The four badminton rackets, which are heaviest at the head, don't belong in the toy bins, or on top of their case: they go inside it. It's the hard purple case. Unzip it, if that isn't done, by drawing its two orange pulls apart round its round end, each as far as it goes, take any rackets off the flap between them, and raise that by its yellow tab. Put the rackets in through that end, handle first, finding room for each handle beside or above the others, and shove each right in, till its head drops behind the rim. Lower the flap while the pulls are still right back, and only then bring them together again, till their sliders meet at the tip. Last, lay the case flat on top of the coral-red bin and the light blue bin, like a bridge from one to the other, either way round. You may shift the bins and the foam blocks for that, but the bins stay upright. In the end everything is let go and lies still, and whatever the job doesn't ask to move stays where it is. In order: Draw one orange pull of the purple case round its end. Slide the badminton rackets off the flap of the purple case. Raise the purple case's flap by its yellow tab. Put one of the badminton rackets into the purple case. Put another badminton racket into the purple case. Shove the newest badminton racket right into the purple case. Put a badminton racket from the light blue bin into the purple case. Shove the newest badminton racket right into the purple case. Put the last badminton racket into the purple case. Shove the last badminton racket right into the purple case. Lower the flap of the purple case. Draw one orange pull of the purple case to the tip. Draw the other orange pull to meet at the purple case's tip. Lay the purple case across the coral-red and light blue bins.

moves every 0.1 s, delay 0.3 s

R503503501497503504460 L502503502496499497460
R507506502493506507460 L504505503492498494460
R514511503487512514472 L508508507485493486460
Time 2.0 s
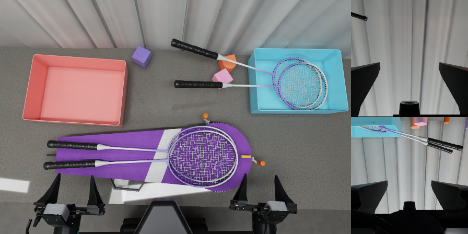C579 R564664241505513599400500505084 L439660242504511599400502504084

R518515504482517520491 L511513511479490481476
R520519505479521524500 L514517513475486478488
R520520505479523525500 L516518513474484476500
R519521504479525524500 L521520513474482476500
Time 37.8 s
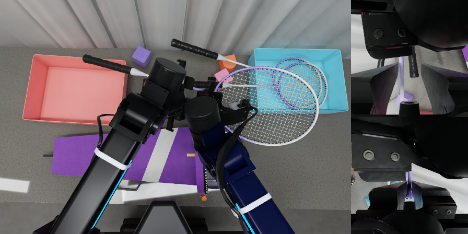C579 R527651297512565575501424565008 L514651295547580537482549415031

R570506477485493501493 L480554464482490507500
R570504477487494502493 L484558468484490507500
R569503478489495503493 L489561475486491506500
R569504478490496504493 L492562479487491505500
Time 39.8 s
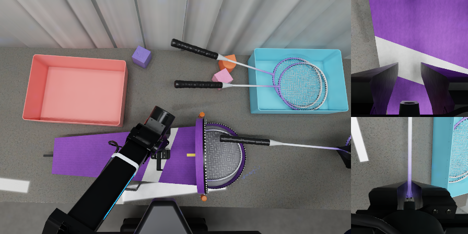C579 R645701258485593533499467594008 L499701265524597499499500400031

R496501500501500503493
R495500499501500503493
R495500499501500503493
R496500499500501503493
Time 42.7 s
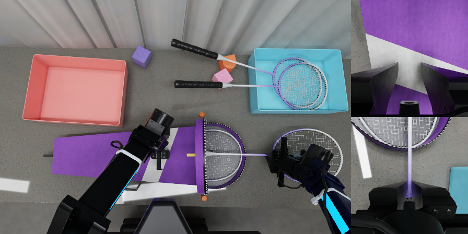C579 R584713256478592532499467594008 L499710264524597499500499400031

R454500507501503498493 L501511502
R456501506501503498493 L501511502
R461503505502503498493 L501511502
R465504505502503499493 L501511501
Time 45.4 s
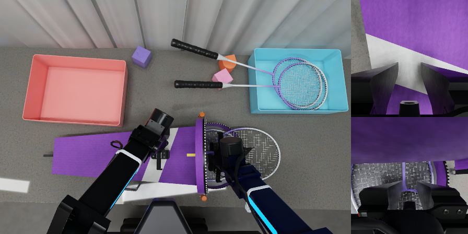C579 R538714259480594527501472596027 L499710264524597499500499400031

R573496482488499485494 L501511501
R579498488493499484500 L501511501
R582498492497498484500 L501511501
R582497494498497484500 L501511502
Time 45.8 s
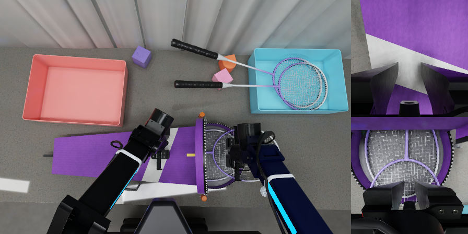C579 R559706256494600503501497600018 L499710264524597499500499400031

R580498496498497484500 L501511502
R579498498499498484500 L501511501
R564508498499498487500 L501511501
R550517498499498490500 L501511502
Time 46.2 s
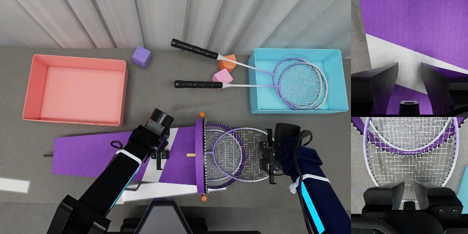C579 R590705254515599501501499600018 L499710264524597499500499400031

R522525500499498494500 L501511502
R503527501499498497500 L501511501
R480520502 L501511501
R467511502 L501511501
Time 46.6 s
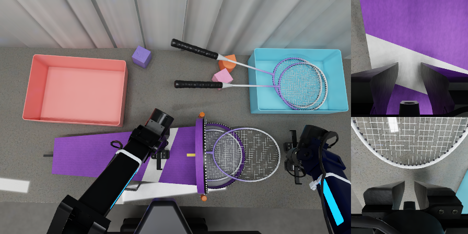C579 R610710254528596501500499600018 L499710264524597499500499400031

R460504502 L501511501
R457501501 L501511502
R456501500 L501511501
R455502499 L501511501
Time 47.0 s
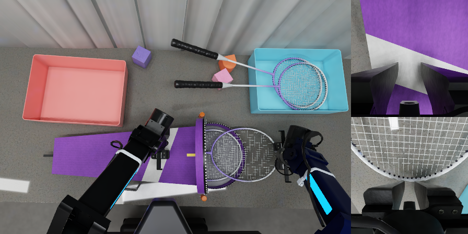C579 R600715254529596501497500600018 L499710264524597499500499400031

R459502497 L501511502
R462502497499502502500 L501511501
R467502496498502502500 L501511501
R470502497 L501511502
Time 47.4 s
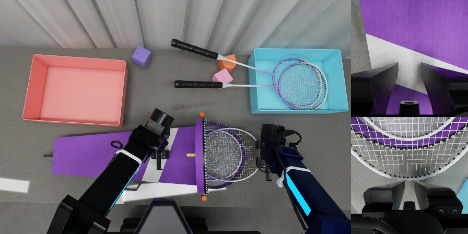C579 R584715256530595503497498600018 L499710264524597499500499400031

R475502497 L501511501
R478502498 L501511501
R487492498 L501511501
R494482498 L501511502
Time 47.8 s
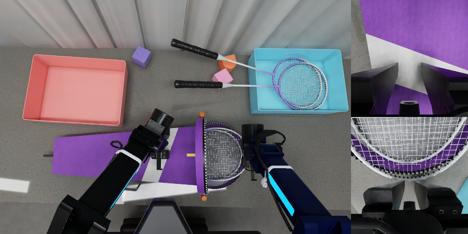C579 R574715256529596502498498600018 L499710264524597499500499400031

R505471511502500504514 L501511501
R512465524504500508514 L501511501
R521467542507499512508 L501511501
R525472552509497514500 L501511502
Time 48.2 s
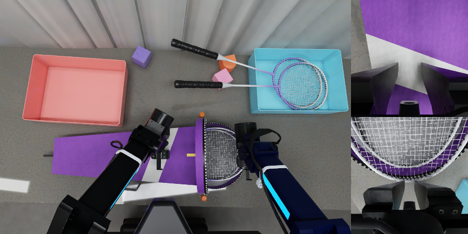C579 R570710257529596502499498600021 L499710264524597499500499400031

R528479557510496516500 L501511501
R528482558510495516500 L501511501
R528487559511495517500 L501511502
R527492559512494517500 L501511501
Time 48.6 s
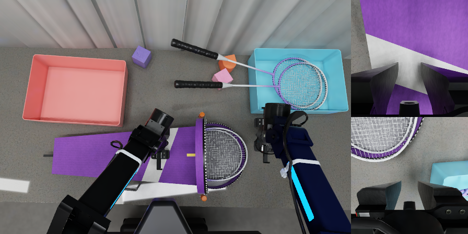C579 R581696279513598517501483598031 L499710264524597499500499400031

R525507557513494518500 L501511501
R523519556513493519500 L501511502
R515523542510494516500 L501511502
R508520528507495513500 L501511501
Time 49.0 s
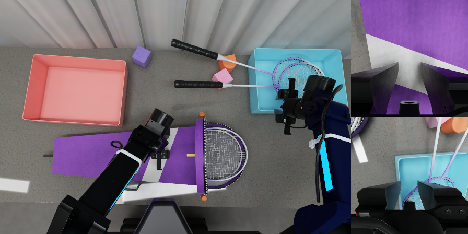C579 R593692300495595532502468595031 L499710264524597499500499400031

R499510514504496507500 L501511501
R496505505502497504500 L501511502
R496502502 L501511502
R497502501 L501511501
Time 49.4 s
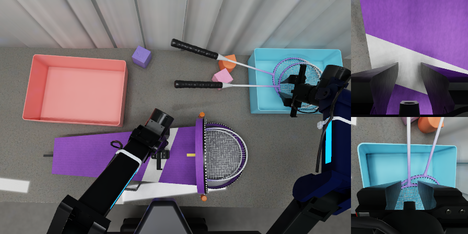C579 R600699316477587543504457590031 L499710264525597499500499400031

R497504501 L501511501
R497504500 L501511501
R498503500 L501511501
L501511501
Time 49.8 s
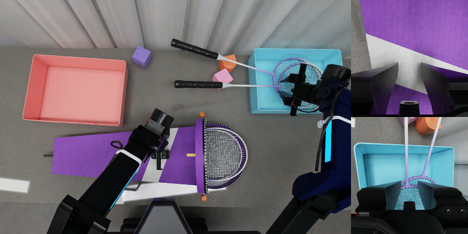C579 R600699316476587544504456590031 L499710265525597499500499400031

L501511502
L501511501
L501511501
R497498491497501497487 L501511501
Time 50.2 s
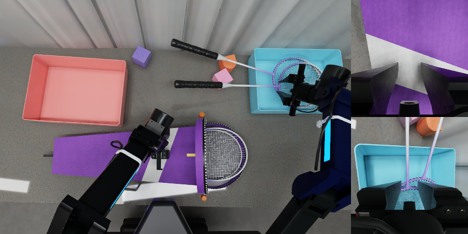C579 R599700316475587543504456590031 L499710265525597499500499400031

R494497482495502494487 L501511501
R488492463490503488492 L501511501
R485487450488504482500 L501511501
R484492439486504480500 L501511501
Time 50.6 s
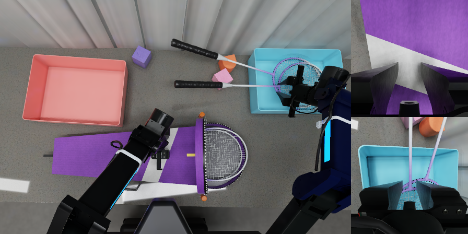C579 R598701312477589539503460592020 L499710265525597499500499400031

R484499436486504480500 L501511501
R486510434486504481500 L501511501
R486516435487504482500 L501511502
R487523438488504482500 L501511501
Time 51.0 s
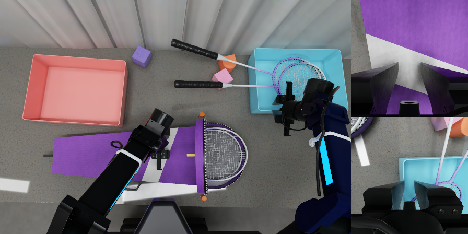C579 R590698289497597523498477597019 L499710265525597499500499400031

R487527440489504482500 L501511501
R490529456493503485500 L501511501
R493528472496503488500 L501511501
R493519489500502492500 L501511501
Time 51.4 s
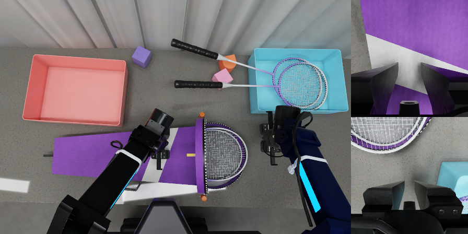C579 R583708264518598504497496600019 L499710265525597499500499400031

R489513495500502496500 L501511502
R486504499501502497500 L501511501
R485500497 L501511501
R484498496 L501511501
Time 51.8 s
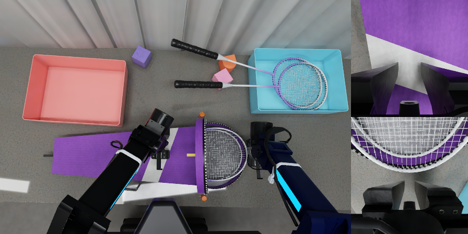C579 R579716257526596500497500600019 L499710265525597499500499400031

R484499495 L501511501
R489498495499501499500 L501511502
R496498494 L501511501
R503485494499501509500 L501511501
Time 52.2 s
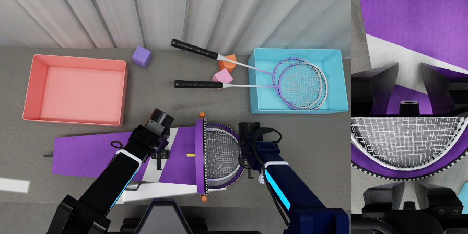C579 R572717258527596502498498600019 L499710265525597499500499400031

R507473494500501518500 L501511501
R508470495500500520500 L501511501
R505476495499499517500 L501511501
R500487494498498510500 L501511501
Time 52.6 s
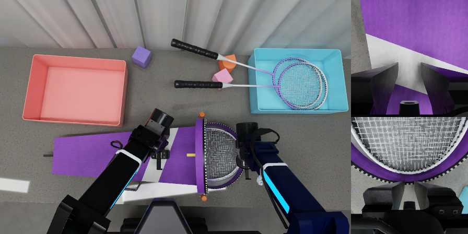C579 R570714257520598501499499600019 L499710265525597499500499400031

R499494495499499504500 L501511501
R499497496 L501511501
R500497497 L501511502
R501498497 L501511501
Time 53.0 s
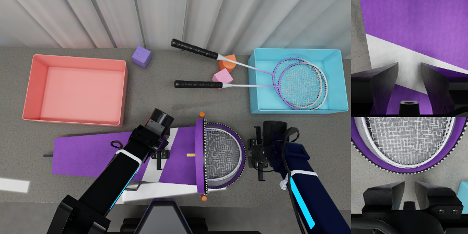C579 R572707256501600501499499600019 L499710265525597499500499400031

R501498497 L501511501
R501499498 L501511502
R501499498 L501511501
L501511501
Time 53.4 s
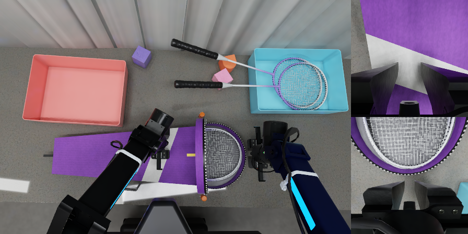C579 R572706256501600501499499600019 L499710265525597499500499400031

L501511501
L501511501
L501511502
R504498507501500500513 L501511501
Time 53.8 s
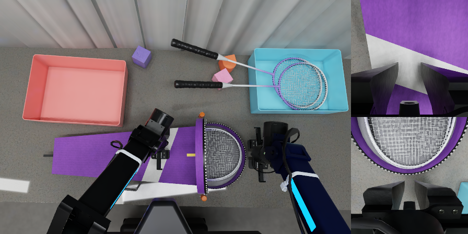C579 R572706255501600501499499600019 L499710265525597499500499400031

R507495513502500501513 L501511501
R515489531506500503508 L501511501
R519485545509500505500 L501511501
R523482555511499507500 L501511501
R524481558512498508500 L501511501
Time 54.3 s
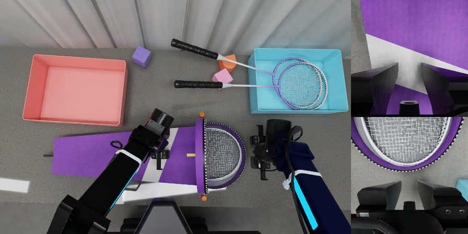C579 R574704259500600503500497600031 L499710265525597499500499400031

R524483558512498508500 L501511501
R524485558513498508500 L501511501
R522494558513498509500 L501511501
R522501558513498509500 L501511501
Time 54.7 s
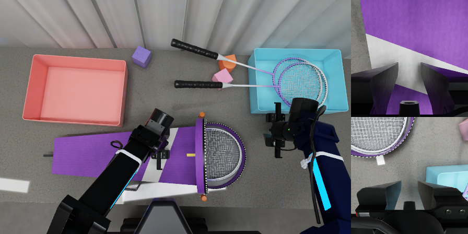C579 R586696283492598519501481598031 L499710265525597499500499400031

R519511555513497509500 L501511501
R517517552512497509500 L501511501
R512515539510497507500 L501511501
R506512525507498506500 L501511501
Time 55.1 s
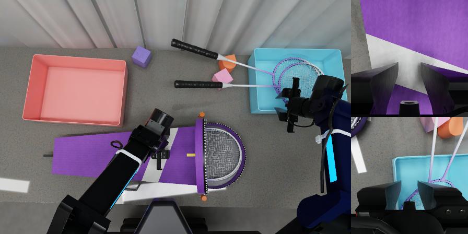C579 R595695302484593533503467594031 L499710265525597499500499400031

R501504514504498504500 L501511501
R499502508502498502500 L501511501
R498502503 L501511501
R498502503 L501511501
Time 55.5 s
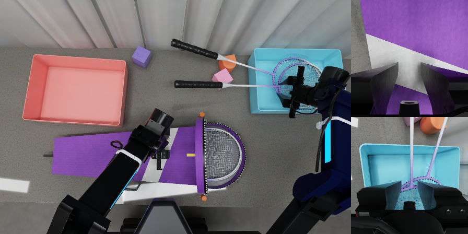C579 R600701315476587542504457590031 L499710265525597499500499400031

R498502503 L501511501
R498502503 L501511501
R498502502 L501511501
R499501502 L501511501
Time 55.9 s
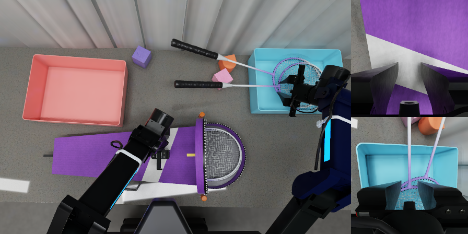C579 R600701316476587542504458590031 L499710265525597499500499400031

R499500502 L501511501
L501511501
L501511501
L501511501
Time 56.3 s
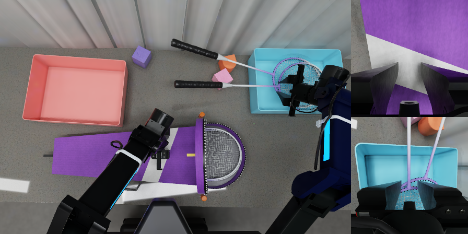C579 R599701316475587543504457590031 L499710265525597499500499400031

L501511501
R499503502 L501511501
R498506503 L501511501
R496513507 L501511501
R494518510 L501511501
R494519510 L501511501
R495516508 L501511501
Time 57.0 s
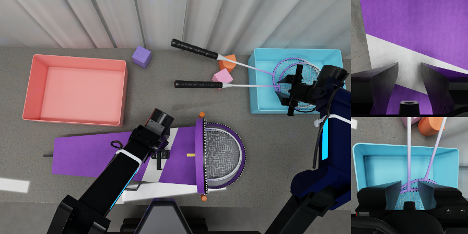C579 R599703317475587543503457590031 L499710265525597499500499400031

R499507505501502500469 L501511502
R502501503501502500468 L501511501
R502499501500501500482 L501511501
R502498500500501499493 L501511502
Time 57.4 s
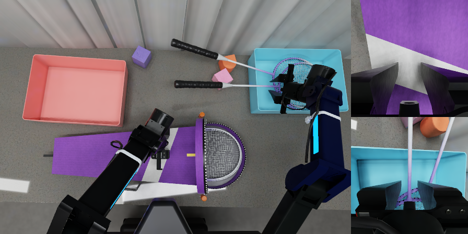C579 R596710320474587543503456590018 L499710265525597499500499400031

R502497500500501498493 L501511501
R501495500500501498493 L501511501
R498486499500501493493 L501511501
R494476499501501489493 L501511501
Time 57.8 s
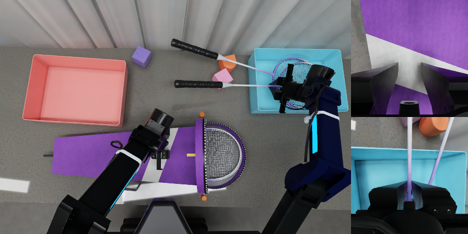C579 R596710320474587543504456590008 L499710265525597499500499400031

R494468501502501485493 L501511501
R496465502503501485493 L501511501
R514468490502504486493 L501511501
R530470479500506488493 L501511501
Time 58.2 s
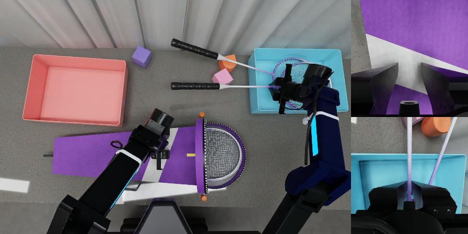C579 R593704319483589543499457590008 L499710265525597499500499400031

R551475467499509490493 L501511501
R562480459499510492493 L501511501
R565489453498510493493 L501511501
R564493452498509494493 L501511501
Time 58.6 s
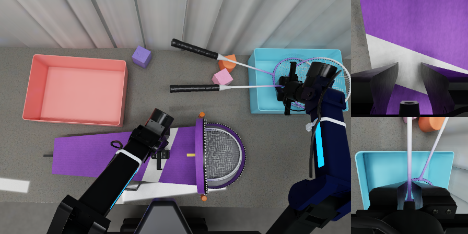C579 R598695315495590544497456590008 L499710265525597499500499400031

R558498450498507495493 L501511501
R554500447498505495493 L501511501
R545505443497501495493 L501511501
R538509440496498495493 L501511501
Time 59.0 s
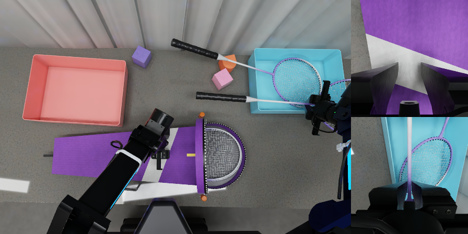C579 R621693297506591540506459591008 L499710265525597499500499400031

R526518439495494495493 L501511501
R517524439495491495493 L501511501
R509521455496491495493 L501511501
R506515470497492495493 L501511501
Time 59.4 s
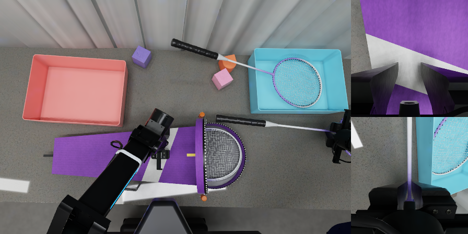C579 R637697273511593534507465593008 L499710265525597499500499400031

R505504489500494496493 L501511501
R505497497501497497493 L501511501
R504494501 L501511501
R503495501 L501511501
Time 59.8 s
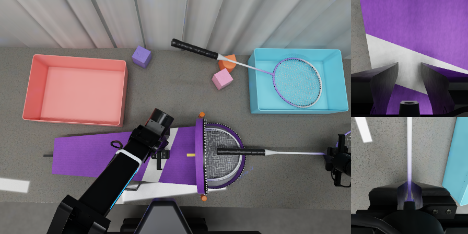C579 R640707256510595529498471596008 L499710265525597499500499400031

R502495501 L501511501
R502495501 L501511501
R502496500 L501511501
R501498500 L501511501
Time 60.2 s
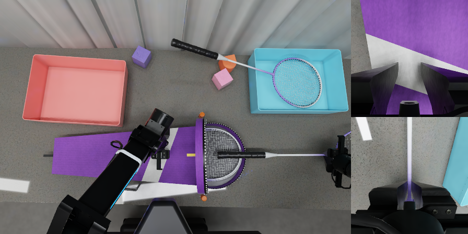C579 R640707256511595530496470595008 L499710265525597499500499400031

L501511501
L501511501
L501511501
R496501500 L501511501
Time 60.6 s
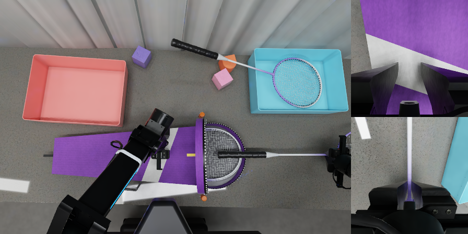C579 R641706256511595530496470595008 L499710265525597499500499400031

R493502500500500498493 L501511501
R484503501500500497493 L501511501
R477504502500501495493 L501511501
R472506502500501496493 L501511501
R471508502 L501511501
R470509502500502500493 L501511501
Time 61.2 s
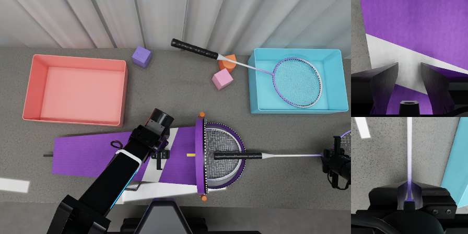C579 R636707256513594531494470595008 L499710265525597499500499400031

R469509501499502502493 L501511501
R467507501500502503493 L501511501
R466506500500502504493 L501511501
R463505501500501503493 L501511501
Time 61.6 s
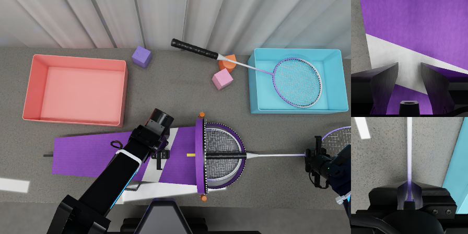C579 R621710256513594531494470595008 L499710265525597499500499400031

R460505501500501503493 L501511501
R458505501 L501511501
R458504500 L501511501
R455503500499503499493 L501511501
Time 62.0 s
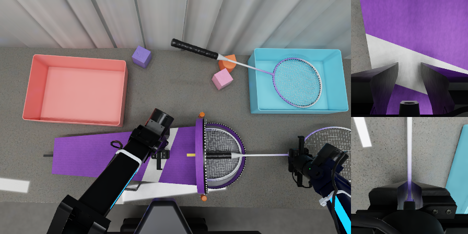C579 R606712256508595531495469595008 L499710265525597499500499400031

R452503501499503498493 L501511501
R450503500500503498493 L501511501
R450503500500503498493 L501511501
R451502499500503499493 L501511501
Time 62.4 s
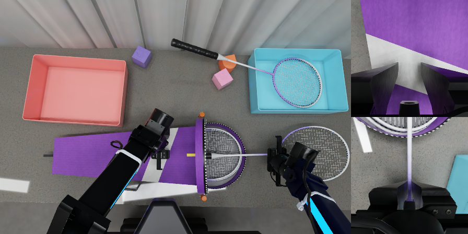C579 R587714256507595531494470595008 L499710265525597499500499400031

R451501499499504499493 L501511501
R454503499499504499493 L501511501
R456505498499504499493 L501511501
R462509497499504500493 L501511501
